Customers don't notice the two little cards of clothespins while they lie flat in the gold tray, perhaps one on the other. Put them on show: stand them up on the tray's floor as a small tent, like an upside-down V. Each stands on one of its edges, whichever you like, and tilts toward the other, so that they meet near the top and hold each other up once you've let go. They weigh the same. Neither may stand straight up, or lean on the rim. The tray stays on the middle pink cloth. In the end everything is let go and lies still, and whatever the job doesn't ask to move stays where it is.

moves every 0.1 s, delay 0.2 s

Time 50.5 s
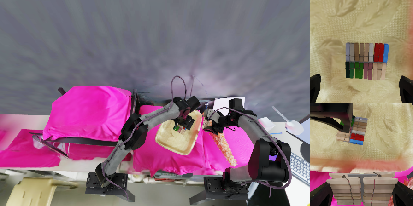C557 R567714351440576527536494593064 L534725358509597521585503448090

L499503497
L499503497
L499503497
L499503497
L499503497
L499503497
L498503497
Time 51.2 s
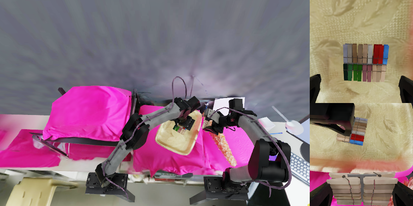C557 R567714351440575527536495593064 L535725358509598520585503448090

L498503497
L499501498
hold
hold
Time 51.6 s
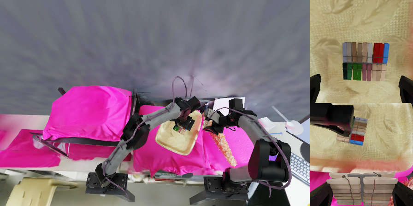C557 R567714351440575527536495593064 L534726357508598519585503448090

hold
L501505501
L502509501498500501500
L504517503496500501500
L504522505495500501500
